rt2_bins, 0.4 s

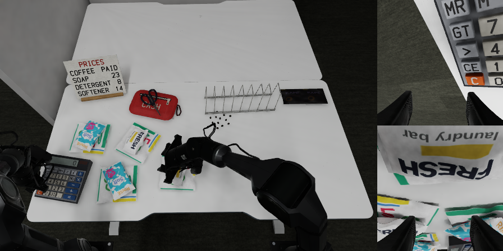R 295 95 79, 11 55 -83, -98 19 -1, 52. L 226 559 69, -9 40 -91, -45 -83 -32, 51. Camera 14 -7 861, 48 2 -88, 0 -100 -2

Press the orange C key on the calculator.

0 126 132 126 129 129 125 122 125 132 127 129 129 126 123
